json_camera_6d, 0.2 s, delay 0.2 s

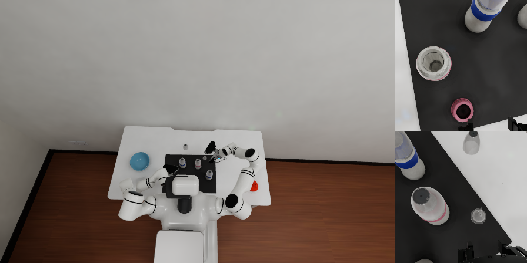R 105 208 1466, -26 32 91, 53 -74 41, 43. L -150 394 1376, 12 42 90, 98 9 -18, 56. Camera 1480, 1 -47 -88
{"right": {"position": [0.105, 0.208, 1.466], "rotation": [-0.804, -0.594, -0.028, 0.532, -0.740, 0.411], "gripper": 0.043}, "left": {"position": [-0.150, 0.394, 1.376], "rotation": [0.157, -0.903, 0.400, 0.980, 0.091, -0.178], "gripper": 0.056}}

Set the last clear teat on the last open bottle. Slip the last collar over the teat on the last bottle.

{"right": {"position": [0.094, 0.205, 1.486], "rotation": [-0.776, -0.631, -0.008, 0.578, -0.715, 0.392], "gripper": 0.043}, "left": {"position": [-0.180, 0.404, 1.366], "rotation": [0.010, -0.879, 0.476, 1.000, 0.014, 0.005], "gripper": 0.055}}
